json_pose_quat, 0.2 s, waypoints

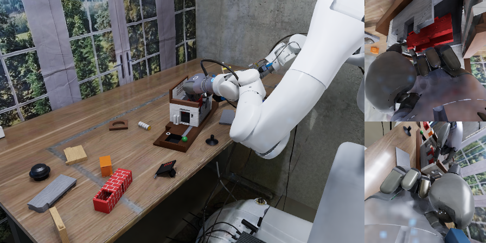R 443 -143 119, 18 98 8, -16 -5 99, 68, tips -78 -121 231, -78 -203 231, -38 -144 129, -10 -143 128, 2 -156 117. L 499 -49 94, 20 -47 -86, 96 29 7, 7, tips -57 155 217, -58 171 219, -30 148 125, -9 148 127, 6 160 114. Camera -58 863 550, 51 -71 -48, -81 -58 0
{"right": {"position": [0.443, -0.143, 0.119], "rotation": [0.121, 0.014, 0.677, 0.725], "gripper": 0.068, "thumb": [-0.078, -0.121, 0.231], "index": [-0.078, -0.203, 0.231], "middle": [-0.038, -0.144, 0.129], "ring": [-0.010, -0.143, 0.128], "little": [0.002, -0.156, 0.117]}, "left": {"position": [0.499, -0.049, 0.094], "rotation": [0.232, 0.582, 0.768, -0.132], "gripper": 0.007, "thumb": [-0.057, 0.155, 0.217], "index": [-0.058, 0.171, 0.219], "middle": [-0.030, 0.148, 0.125], "ring": [-0.009, 0.148, 0.127], "little": [0.006, 0.160, 0.114]}}

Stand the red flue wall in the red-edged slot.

{"right": {"gripper": 0.070, "thumb": [-0.078, -0.122, 0.231]}, "left": {"position": [0.499, -0.050, 0.095], "rotation": [0.229, 0.583, 0.769, -0.131], "gripper": 0.019, "thumb": [-0.057, 0.155, 0.218]}}
